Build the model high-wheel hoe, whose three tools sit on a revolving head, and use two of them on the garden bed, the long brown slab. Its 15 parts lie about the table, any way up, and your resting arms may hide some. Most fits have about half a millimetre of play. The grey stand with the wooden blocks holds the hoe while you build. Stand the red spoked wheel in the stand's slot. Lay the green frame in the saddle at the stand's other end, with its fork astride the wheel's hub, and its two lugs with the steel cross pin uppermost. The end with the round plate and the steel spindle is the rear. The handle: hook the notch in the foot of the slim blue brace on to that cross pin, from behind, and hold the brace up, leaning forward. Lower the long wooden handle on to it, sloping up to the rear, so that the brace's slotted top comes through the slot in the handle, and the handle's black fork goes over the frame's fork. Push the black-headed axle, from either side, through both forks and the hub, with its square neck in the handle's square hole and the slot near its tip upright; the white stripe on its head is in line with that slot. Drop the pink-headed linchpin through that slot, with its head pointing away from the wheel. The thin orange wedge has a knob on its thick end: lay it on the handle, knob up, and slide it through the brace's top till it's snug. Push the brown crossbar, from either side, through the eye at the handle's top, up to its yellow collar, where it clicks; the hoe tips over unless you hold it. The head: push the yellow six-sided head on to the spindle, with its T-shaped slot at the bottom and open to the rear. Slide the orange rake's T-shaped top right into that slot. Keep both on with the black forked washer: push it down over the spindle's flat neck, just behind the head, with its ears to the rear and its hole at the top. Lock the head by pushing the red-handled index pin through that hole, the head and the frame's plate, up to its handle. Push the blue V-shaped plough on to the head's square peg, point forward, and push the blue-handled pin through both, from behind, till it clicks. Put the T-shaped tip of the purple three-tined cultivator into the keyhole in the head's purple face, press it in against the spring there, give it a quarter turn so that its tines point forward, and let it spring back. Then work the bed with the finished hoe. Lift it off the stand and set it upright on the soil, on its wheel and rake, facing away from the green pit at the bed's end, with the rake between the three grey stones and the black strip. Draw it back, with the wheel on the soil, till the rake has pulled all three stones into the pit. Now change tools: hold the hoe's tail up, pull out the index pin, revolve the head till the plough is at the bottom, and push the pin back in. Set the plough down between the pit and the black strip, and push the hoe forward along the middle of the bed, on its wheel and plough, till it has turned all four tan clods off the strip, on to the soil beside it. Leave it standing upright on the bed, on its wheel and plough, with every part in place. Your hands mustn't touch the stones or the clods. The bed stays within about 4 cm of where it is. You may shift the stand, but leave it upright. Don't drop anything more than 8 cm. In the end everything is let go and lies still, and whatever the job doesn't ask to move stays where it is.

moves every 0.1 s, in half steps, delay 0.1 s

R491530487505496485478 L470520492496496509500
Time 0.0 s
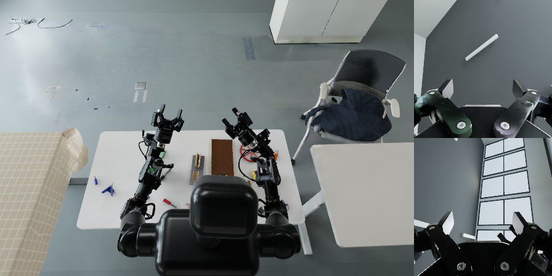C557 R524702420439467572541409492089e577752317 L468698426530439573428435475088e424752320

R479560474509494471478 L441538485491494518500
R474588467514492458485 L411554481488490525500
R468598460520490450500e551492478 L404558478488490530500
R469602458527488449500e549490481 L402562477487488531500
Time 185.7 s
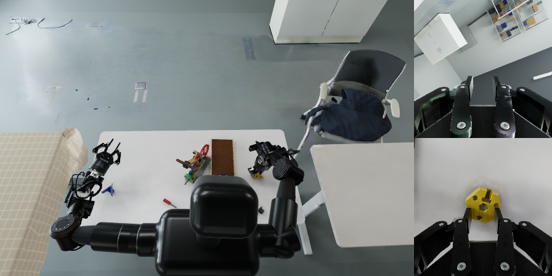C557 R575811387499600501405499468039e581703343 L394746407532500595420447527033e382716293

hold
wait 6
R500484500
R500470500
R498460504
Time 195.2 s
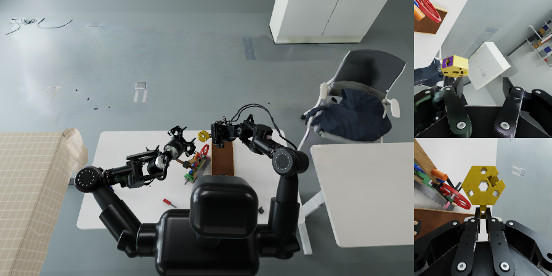C557 R508742410455578543510552415011e569664334 L488724403537544582441443557062e402695333

R471476508506494501491 L537528498496504505500e532474520
R487486505 L517512502
R495492502 L506502501
R499496502
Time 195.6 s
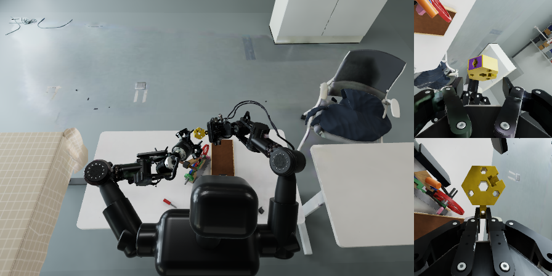C557 R504739411453577544513555417011e567665335 L494729403538546580443443560062e408692337

R499496502
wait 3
Le504470495
Le510442489
L495496502e513432486
L496494503e519432485
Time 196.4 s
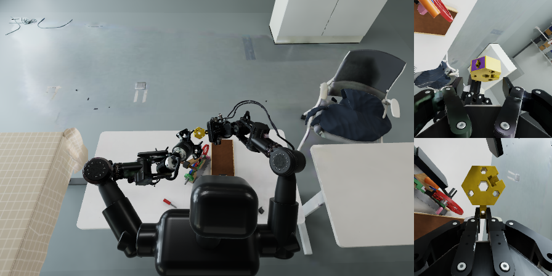C557 R504738412453577544513555418011e567665335 L494730403538547580443444560062e409685336

L497494501e518448486
L500494500
hold
hold
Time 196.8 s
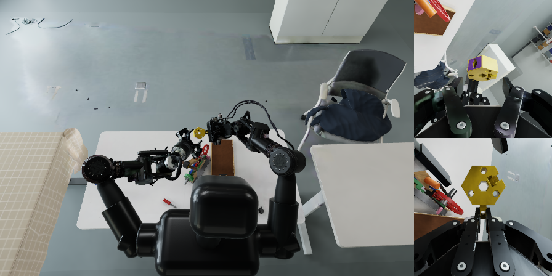C557 R504738412453577544513555418011e567665335 L494729403537546580443443559062e412677334

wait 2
L506510514
L510516525503500499500
L507514519
L506512516
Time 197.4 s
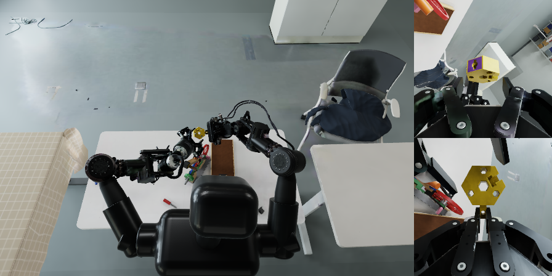C557 R504738412453577544513555418011e567665335 L495730406538545581443443559062e414678336

L507508519e515492505
L506508516e516490503
L503502508
L503502508
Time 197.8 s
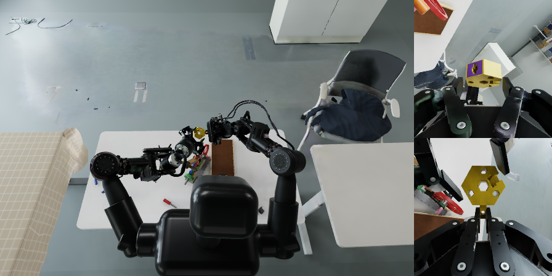C557 R504738412453577544513555418011e567665335 L497732409538545581443443559062e417677337

L504504511
L505506513
L506508512
L503506508
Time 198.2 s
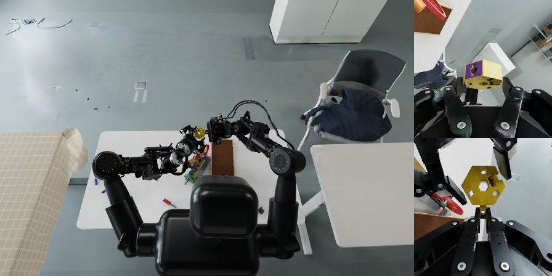C557 R504738412453577544513555418011e567665335 L498733411538545581443443559062e418678338

L500504504e507490499
Le505488498
hold
hold
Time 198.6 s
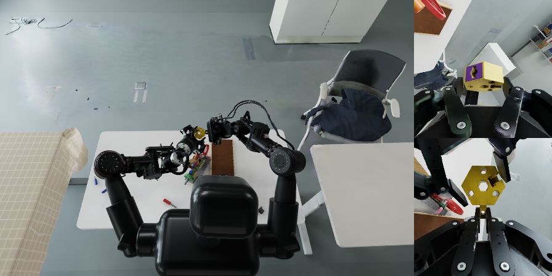C557 R504738412453577544513555418011e567665335 L498734411538545581443443559062e419677338

L499498502500500500495
L500500500500500500495
L499500502500500500491
L499500502500500500491
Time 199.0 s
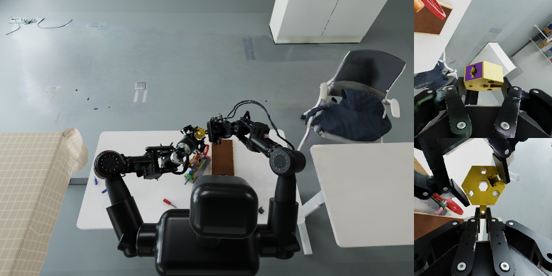C557 R504738412453577544513555418011e567665335 L498734411538545581443443559057e419677338

L499500502500500500491
L498500499500500500491
L498500499500500500495
L500500500500500500495
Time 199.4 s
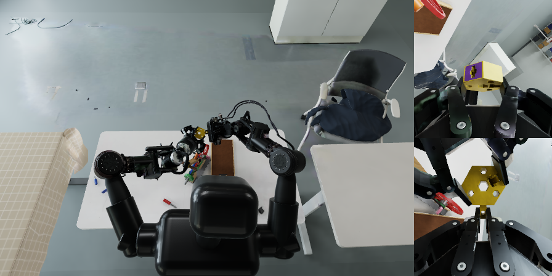C557 R504738412453577544513555418011e567665335 L498734411538545581443443559053e419677338

L500500500500500500495
L498500499500500500505
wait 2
R500500500500500500514 L500500500500500500490
R500500500500500500509
R500500500500500500506
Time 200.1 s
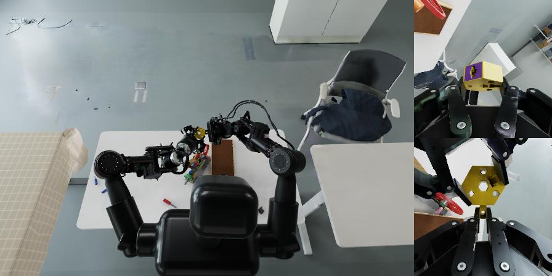C557 R504738412453577544513555418015e567664335 L498734411538545581443443559053e419677338

hold
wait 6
R513478486
R526456473
R553472477497512510500
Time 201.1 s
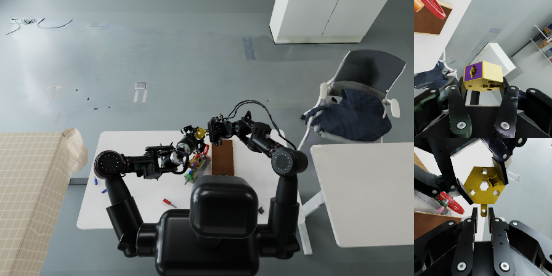C557 R505735410453577544513555418019e570663333 L498734411538545581443443559053e419677338

R575502483496524518500
R594542490492536525500 L460496492496502498490
R597562496491540531500 L421492484492504498490
R604580497489542532500 L390494484490502497490e412484429
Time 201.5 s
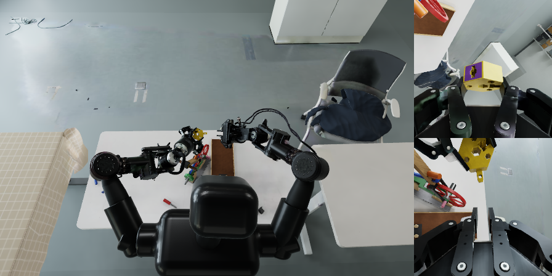C557 R520736408450570552488554416019e584662327 L494734410540547578444445562053e414676335

R599578497490544535500 L383500479490504497490
R599576497490544535500 L379508475488504497490
R602578496488542534500 L381514471487504496490
R601578498489542532500e561566480 L383524470485504495490
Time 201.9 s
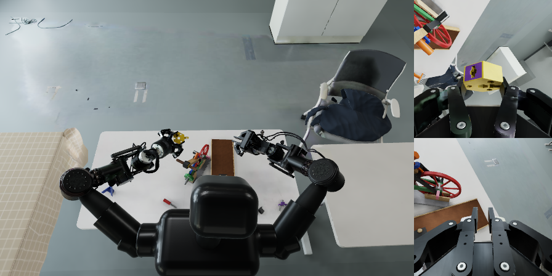C557 R539750408451560564450540423019e600673324 L471736404545554571447451570053e397676319

R601578498491544533500e552568479 L387530472485506495490
R599576497490544535500 L393546468482506496490
R604578497491542533500 L399558465480506495490
R597570498492540530500 L416574462480506495490
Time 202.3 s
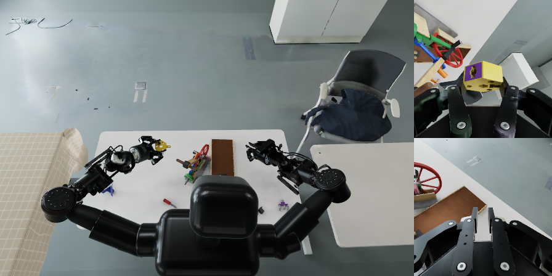C557 R559764409458552574421519442019e609685321 L450744396552561561451462579053e388680306

R587566495491536527500 L428588461479508497490
R562548497492526521500 L451602459479510497490
R546538496494518513500 L468610460479508497490
R523518498499508506500 L490616457479510498490
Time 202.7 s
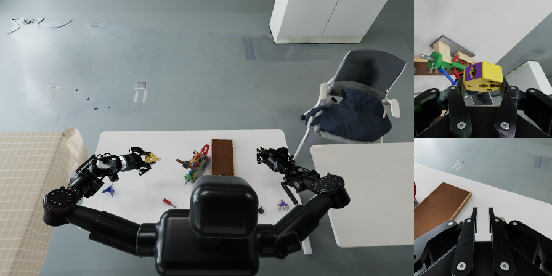C557 R574775410467549581408501462019e612693319 L438762388558566548456475586053e387684307

R508510497 L501618461480510499490
L516616463481508498490
L521616466481508498490
L529610467484508497490
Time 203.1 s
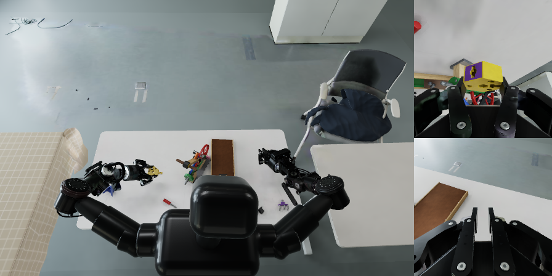C557 R576776410468549581407500464019e612694319 L439785380561571535461488591053e390691318

L534604470486508498490
L534582481492506498490
L532564489496504500490
L518552495
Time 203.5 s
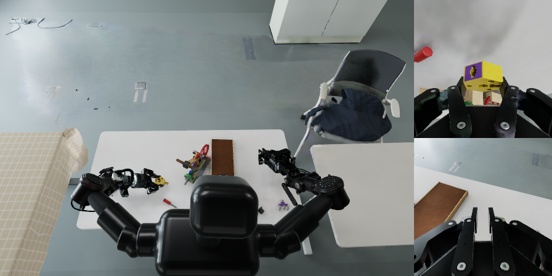C557 R576776410468549581407500464019e612694319 L445804375564572527466496594053e396703327

L507546499
L500526500
L502508501
L502498505
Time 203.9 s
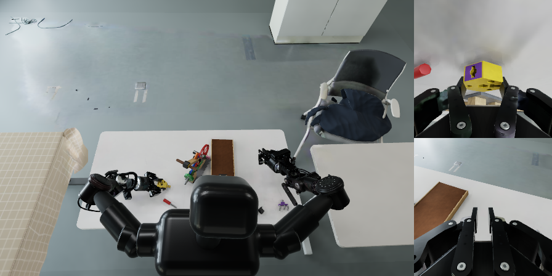C557 R576776410468549581407500464019e612694319 L446811374564573525466497594053e398709330

hold
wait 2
L502504501
L502510501
L500514500499498497490
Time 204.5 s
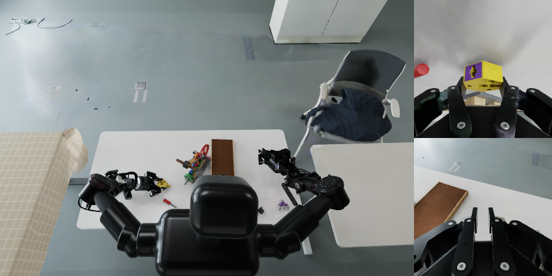C557 R576776410468549581407500464019e612694319 L446811374564573526466496594053e398710330

L500512500
L499508497
hold
hold
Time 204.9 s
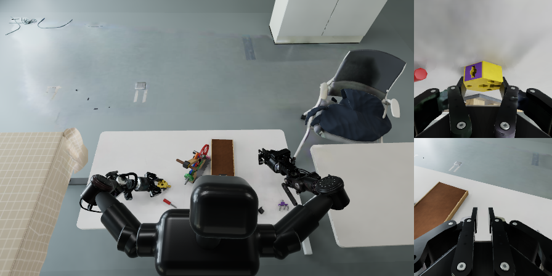C557 R576776410468549581407500464019e612694319 L446813375564572526465497594053e399712330

hold
L501502498500502500514
L501502498500502500511
L500500500500500500507
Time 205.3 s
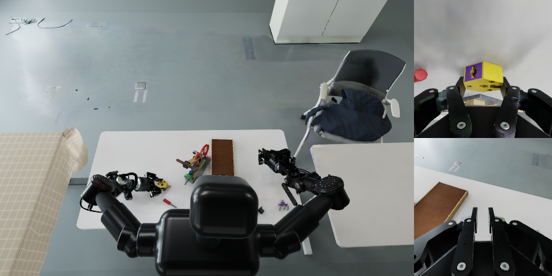C557 R576776410468549581407500464019e612694319 L446813374565572526466497594059e399712330

hold
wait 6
L481480493500500500505
L462460486500500500505
L462460486502510514500
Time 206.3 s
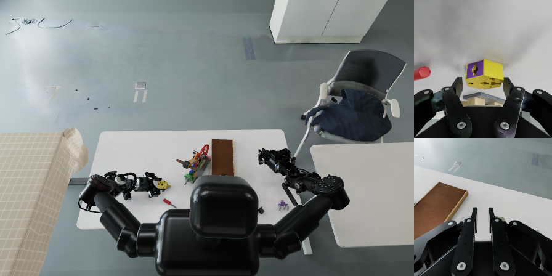C557 R576776410468549581407500464019e612694319 L444811373565572526466497594065e398709329

L474466490505522527500
L496476500508532535500
L507490503510540545500
L520494505509544546500
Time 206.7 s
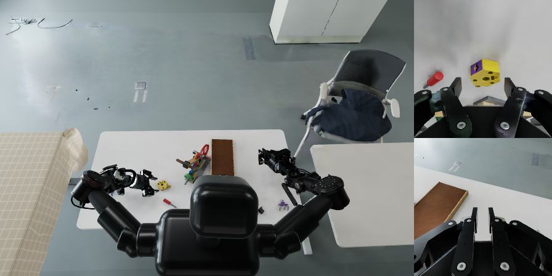C557 R576776410468549581407500464019e612694319 L439806371551584517485489598067e398698330

L522492504509546546500
L521494503508546548500
L521494502508546548500e583460545
L520496501508544544500
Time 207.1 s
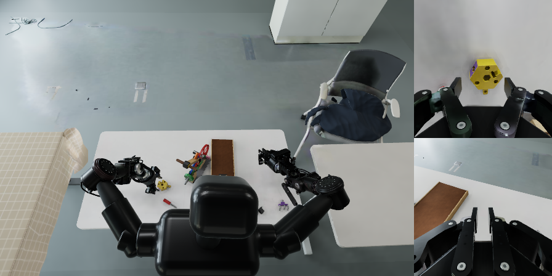C557 R576776410468549581407500464019e612694319 L441806371522597511522484596067e409689337

L515498501508542544500
L513498500506536538500
L516498499504530533500
L509500500502524528500
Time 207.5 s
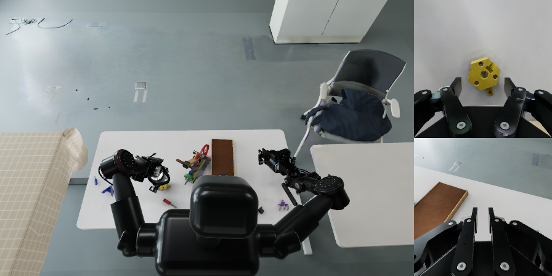C557 R576776410468549581407500464019e612694319 L443806372496599514551490586067e425685344

L507500499502524523500
L504500500504520520500
L505500498503516517500
L502500496500508509500e534498503
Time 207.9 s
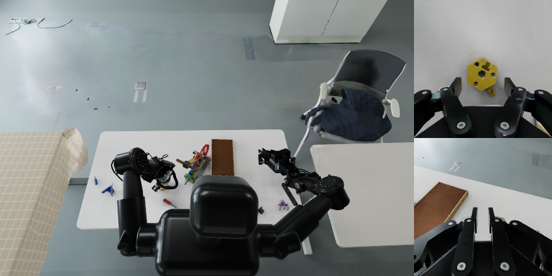C557 R576776410468549581407500464019e612694319 L444806372482597518564497577067e435684346

Le520496501
hold
hold
hold
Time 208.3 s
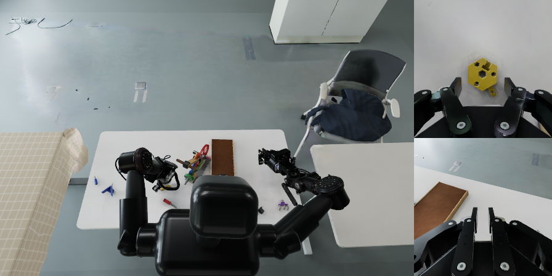C557 R576776410468549581407500464019e612694319 L444805372480596519566499575067e439684346

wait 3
L499514502
L496526505
L495530502
L495526502
L495522502
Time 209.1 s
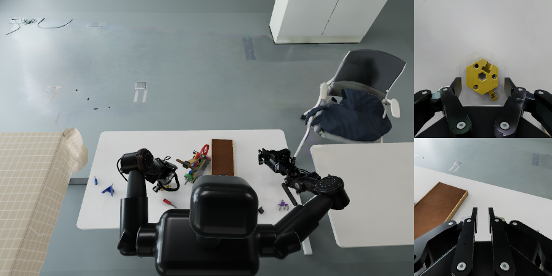C557 R576776410468549581407500464019e612694319 L443810373480596518566499575067e439688347

L497514501
L497510501
L496512503
L496514503
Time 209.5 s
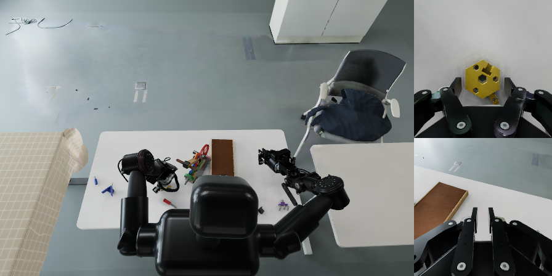C557 R576776410468549581407500464019e612694319 L442813373480596518566499575067e440690348

L497516501499502502500
L497514501
L498508499
hold
